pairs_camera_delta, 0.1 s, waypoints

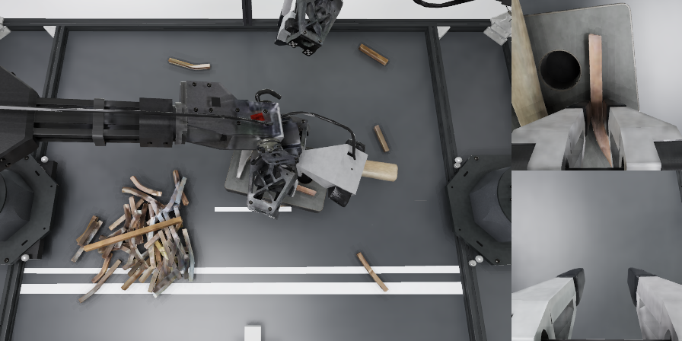R 45 -248 654, -50 17 85, 16 -94 29, 32. L 51 20 620, 18 34 92, -36 90 -26, 8. Camera 704, -1 -29 -96

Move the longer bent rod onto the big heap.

R: position x=-52 y=+2 z=+25 rotation rx=+0.2 ry=-0.1 rz=-1.6 grip=+1 | L: position x=+2 y=-4 z=-2 rotation rx=-0.1 ry=+0.3 rz=-0.5 grip=-8
